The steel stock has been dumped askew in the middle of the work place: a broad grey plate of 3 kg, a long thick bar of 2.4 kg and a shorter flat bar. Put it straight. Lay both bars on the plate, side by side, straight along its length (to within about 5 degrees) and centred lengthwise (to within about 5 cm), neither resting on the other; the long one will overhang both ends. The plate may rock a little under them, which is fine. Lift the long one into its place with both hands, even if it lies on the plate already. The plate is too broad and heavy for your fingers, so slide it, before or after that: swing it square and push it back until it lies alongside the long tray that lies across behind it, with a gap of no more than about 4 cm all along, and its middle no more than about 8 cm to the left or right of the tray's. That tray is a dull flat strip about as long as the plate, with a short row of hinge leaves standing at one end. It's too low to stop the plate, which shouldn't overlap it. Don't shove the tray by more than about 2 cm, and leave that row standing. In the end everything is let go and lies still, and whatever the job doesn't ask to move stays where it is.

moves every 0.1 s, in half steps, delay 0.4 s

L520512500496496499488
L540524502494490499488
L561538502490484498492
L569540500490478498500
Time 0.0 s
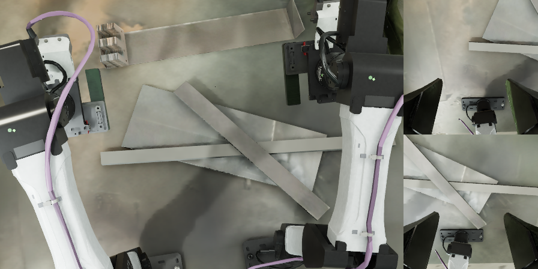C575 R550684321495589545599500512087 L444684308494589546599500512087

L564532498494474501500
L562528498496470501500
L562528498496468501500
L564532498494466499500
L566538499492466498500
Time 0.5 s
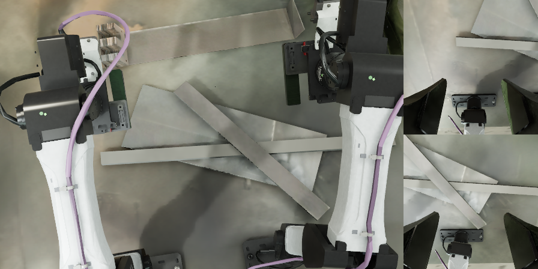C575 R550684321495589545599500512087 L455692309496593537599499513075

L565544501490466498500
L567550503488466498500
L569554504486466497500
L569552504486468497500
L569552504488468498500
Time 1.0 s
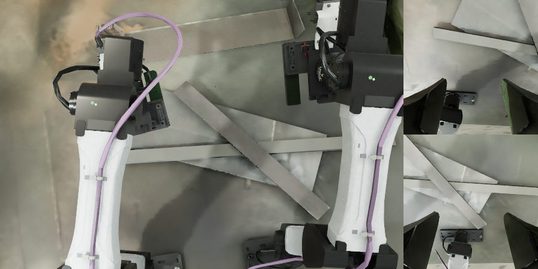C575 R550684321495589545599500512087 L470698309492595532597499525075

L569552502488468498500
L569552500486468497500
L569552500486470497500
L571552500486470497500
L574552498487470495500
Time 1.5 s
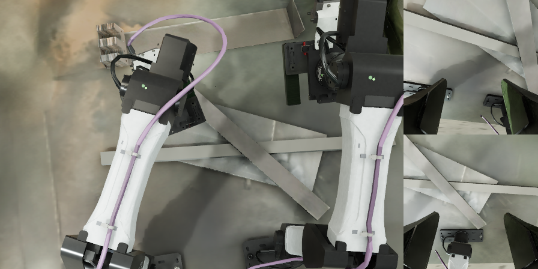C575 R550684321495589545599500512087 L486708310492597523592499539075

L576550499485470493500
L578548499485472491500
L580548500486472489500
L584544500488472489500
L584544500488472487500
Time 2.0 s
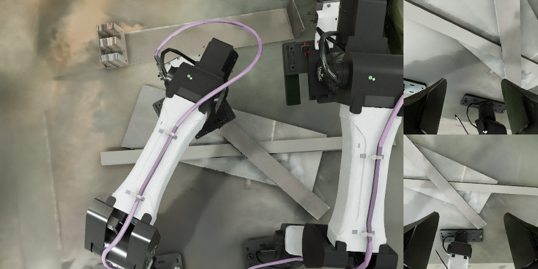C575 R550684321495589545599500512087 L501719311491599514586500551075

L577546501488474487500
L567544501488476487500
L555536501490480490500
L541534498491484492500
L532530494493488493500
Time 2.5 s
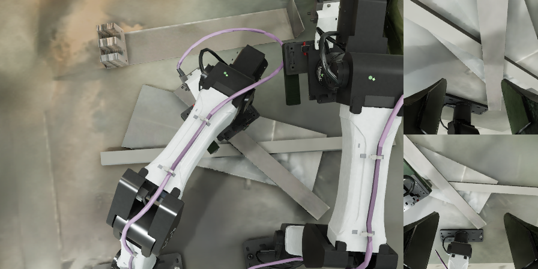C575 R550684321495589545599500512087 L515730312493600506578501563075

L522530492493490495500
L515532487490492498500
L509534484488494500500
L508534481488496500500
L506532481488496500500
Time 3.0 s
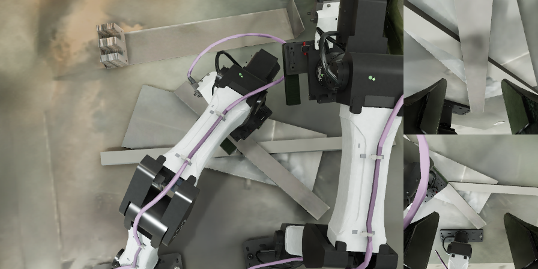C575 R550684321495589545599500512087 L523737314499600505572498570075

L506530481487496502500
L508530481487496502500
L504526478487498502500
L502520478487498502500
L498516477489498502500
